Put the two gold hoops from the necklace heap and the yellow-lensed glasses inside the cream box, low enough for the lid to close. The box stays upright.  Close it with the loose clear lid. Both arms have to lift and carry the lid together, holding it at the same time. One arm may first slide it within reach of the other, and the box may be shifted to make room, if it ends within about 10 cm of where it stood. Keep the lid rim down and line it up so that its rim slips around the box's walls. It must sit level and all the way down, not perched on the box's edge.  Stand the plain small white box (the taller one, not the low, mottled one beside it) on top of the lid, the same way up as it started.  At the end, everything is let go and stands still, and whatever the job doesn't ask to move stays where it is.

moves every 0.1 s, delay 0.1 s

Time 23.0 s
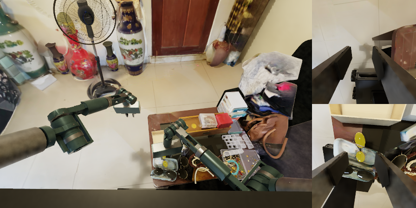C552 R514717322500600500598500520046e576635265 L457715392500598518600500500035e427599312 E500552

Re507509509 L501504503
R501501502 L502505503e503505503
L501505503e506502503
L500502503
L500502501
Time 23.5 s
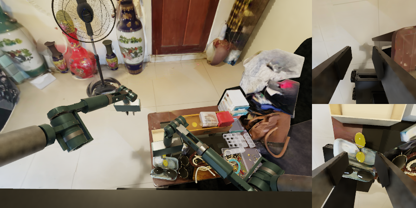C552 R514714318500600500598500521046e579636264 L458713389500598518600500500035e428598308 E500552

Re503501505
Re503500505
hold
hold
hold
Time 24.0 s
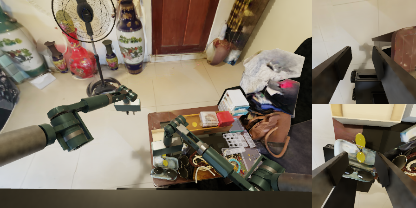C552 R514713319500600500598500521046e579635265 L458713389500598518600500500035e428598308 E500552

R499507499
R498514499
R498523499
R498529499
R499523498
R499515499
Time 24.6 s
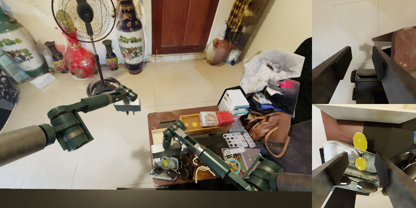C552 R514723318500600500598500520046e578635265 L458713389500598518600500500035e428598308 E500552

R500512500e500497507
R500510499e501497508
R501505501500500500495
R500502500500500500495
R500501500500500500494
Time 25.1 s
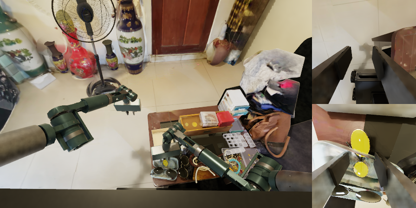C552 R513728318500600500598500520041e578634266 L458713389500598518600500500035e428598308 E500552

R500501500500500500494
R500501500500500500494
R500500500500500500494
R500500500500500500494
R500500500500500500494
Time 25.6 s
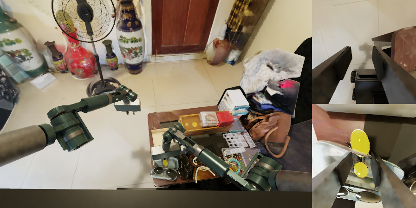C552 R513728318500600500598500520029e578634266 L458713389500598518600500500035e428598308 E500552

R500501500500500500494
R500501500500500500494
R500500500500500500495
R500500500500500500495
R500495500500500500507
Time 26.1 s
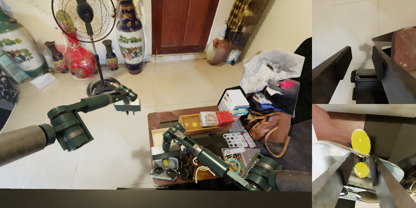C552 R513728318500600500598500520026e578634266 L458713389500598518600500500035e428598308 E500552

R500489500
R500478500
R500469500
R500475501
R500484501
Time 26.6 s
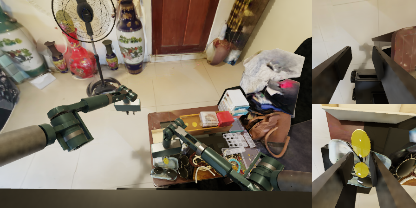C552 R513718318500600500598500520026e580635267 L458713389500598518600500500035e428598308 E500552

R500493500
Re502498505
Re501498505
hold
hold
